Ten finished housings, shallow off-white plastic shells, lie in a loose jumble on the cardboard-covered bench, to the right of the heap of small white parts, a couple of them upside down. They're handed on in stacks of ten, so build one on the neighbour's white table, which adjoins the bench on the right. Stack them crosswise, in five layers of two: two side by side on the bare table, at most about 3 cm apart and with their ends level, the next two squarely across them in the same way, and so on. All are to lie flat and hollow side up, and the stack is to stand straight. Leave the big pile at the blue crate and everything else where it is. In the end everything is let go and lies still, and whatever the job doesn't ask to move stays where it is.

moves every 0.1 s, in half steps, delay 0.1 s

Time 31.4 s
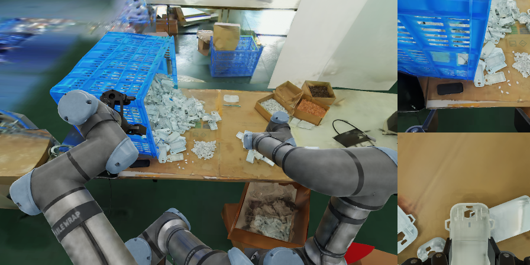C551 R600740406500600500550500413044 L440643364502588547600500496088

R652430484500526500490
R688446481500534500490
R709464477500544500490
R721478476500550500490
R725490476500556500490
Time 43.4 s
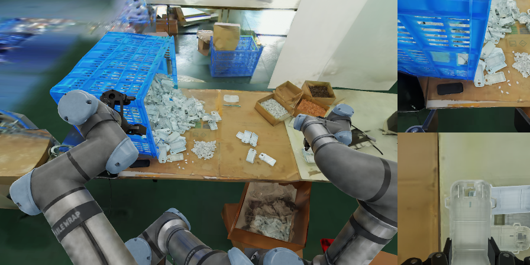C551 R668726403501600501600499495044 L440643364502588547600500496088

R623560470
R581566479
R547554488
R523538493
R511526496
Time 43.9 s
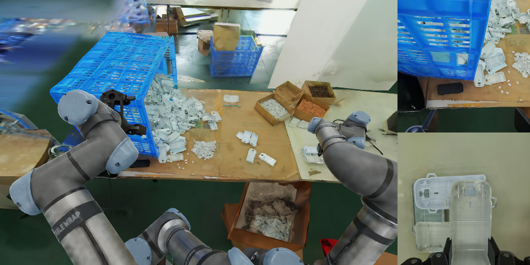C551 R685733399500600500600500495044 L440643364502588547600500496088

R505516498
R501512498
R501510498
R501508498
R499508497
R499508497
R499506497
R499506497
R499508497
R499508497
R499508497
R499506497
R498506499
R498506499
R500506500
R500506500
R500506500
R500504500
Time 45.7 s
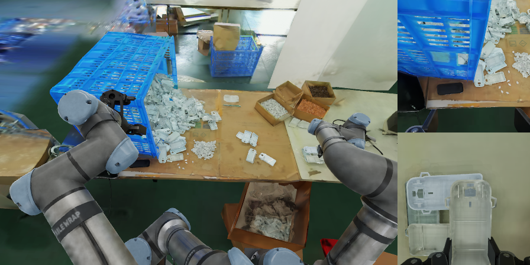C551 R686736399500600500600500496044 L440643364502588547600500496088

R500504500
hold
hold
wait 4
R500508500 L524508506505504498483
R499518497 L546516514509508495483
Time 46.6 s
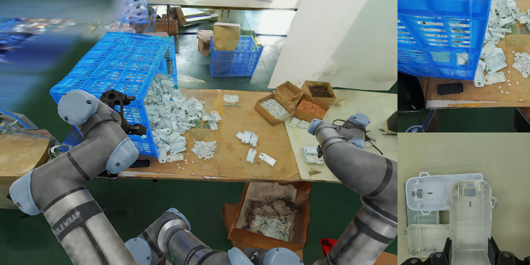C551 R686736398500600500600500495044 L440643365502588547600500496088

R499520497 L572526521515512491483
R499522497 L589532527520516489490
R498516499 L601536530525520487492
R500510500 L607536530529522484500
R500506500500500500514 L610538529531526483500
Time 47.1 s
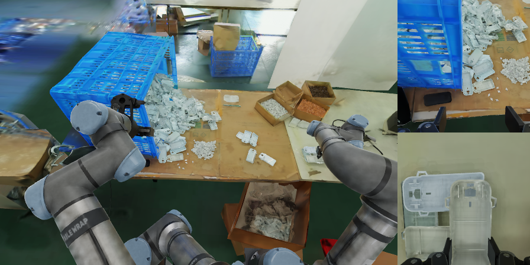C551 R686738398500600500600500495044 L449647367508585552600497491071

R500502500498500499509 L610538529534528482500
R500478500500500500509 L610540529537530481500
R500456500500500500509 L608542528539530480500
R476412500500502500516 L609546527539532480500
R453374503500506500511 L609548525542534479500
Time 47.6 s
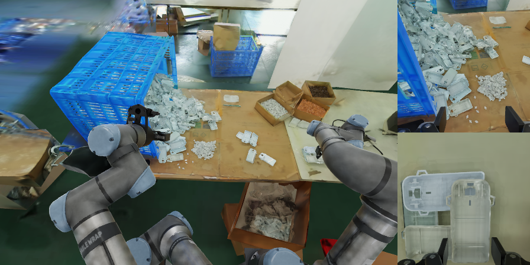C551 R686737398500600499600500495053 L467653372525572565596490475071

R404376503500510500512 L606552523542534479500
R364388505500514500511 L605554520543534478500
R329420505500518500500 L603556520543536478500
R308450504500520500500 L602558517543536478500
R294472505500522500500 L601564514543536478500
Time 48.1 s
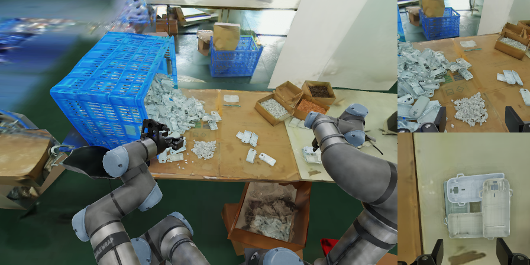C551 R672722399500600499599500490064 L482661376544552573589487456071

R287486506500524500500 L599566514543536478500
R285492505501526498500 L598570511543534478500
R284494504501526498500 L595570507540532479500
R334496503501520498500 L578556502531526483500
R337496502501520498500 L574556500529524484500
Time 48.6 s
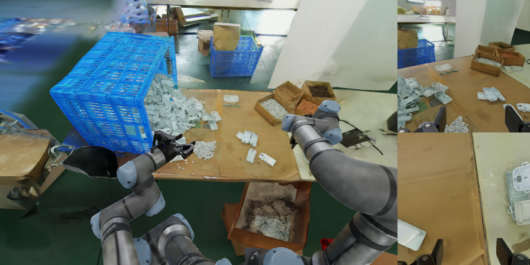C551 R640719400500600499597500478064 L495670380561531573578490439071

R384498501502514501500 L561546496523520488500
R368498502502516501500 L562548499523520488500
R401498502502512501500 L551540499517516490500
R374498503500514500500 L559548500520518489500
R352498504500518500500 L569556502523520488500
